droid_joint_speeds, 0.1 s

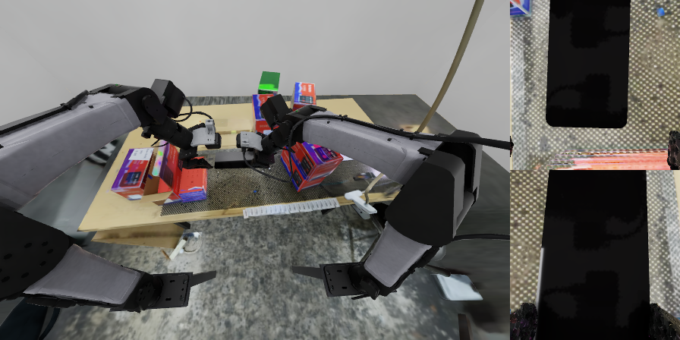R joints 32 115 97 -43 -24 -56, 381 8 126, 15 57 -81, 98 0 18, 69. L joints -13 103 93 -62 25 75, 373 148 164, 16 -47 -87, -98 0 -19, 93. Camera 55 15 546, 54 -4 -84, -5 -100 2

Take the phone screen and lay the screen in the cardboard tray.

[0.00, -0.02, -0.04, 0.03, -0.01, 0.00, 0.42, 0.00, 0.00, 0.00, 0.00, -0.02, 0.00, 0.00]
